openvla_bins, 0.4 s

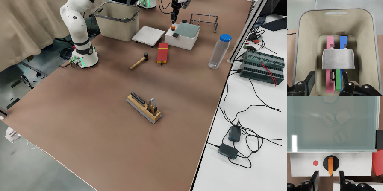R 255 -623 1295, 3 59 80, -44 73 -52, 38. L -203 -781 1235, -32 46 83, 40 -72 56, 50. Camera 851, -3 -59 -81

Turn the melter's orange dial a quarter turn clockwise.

128 128 128 128 128 128 109 128 128 128 129 128 129 143
